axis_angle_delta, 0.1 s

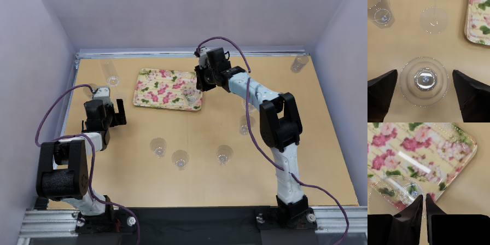R 515 -29 88, 55 48 -68, 52 -84 -16, 5. L 402 326 63, 86 6 -51, 7 -100 0, 83. Camera -160 36 972, 49 0 -87, -2 -100 -1

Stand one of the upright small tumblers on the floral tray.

right position: -0.4 -0.1 -0.7; rotation: -0.57 0.81 -0.17 1.2; gripper: 0.0
left position: 0.2 0.0 0.2; rotation: -0.06 -1.00 0.00 0.5; gripper: 5.4
